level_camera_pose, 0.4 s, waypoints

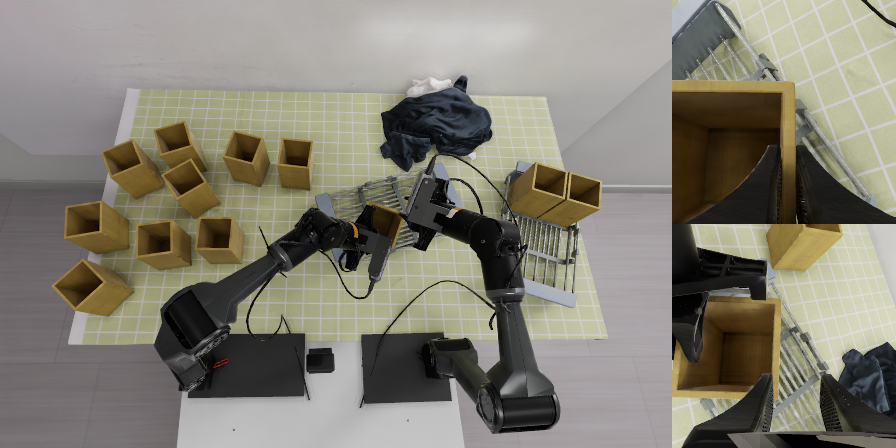R 183 707 301, -43 74 52, 27 -44 86, 30. L 125 797 254, 57 80 16, -30 39 -87, 6. Camera 982, 4 94 35, 100 -4 0
R546677325457574552527456586030 L531699313557580516470539413006

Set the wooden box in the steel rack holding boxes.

R546677326458573553529455585030 L532695315561577521472545415000
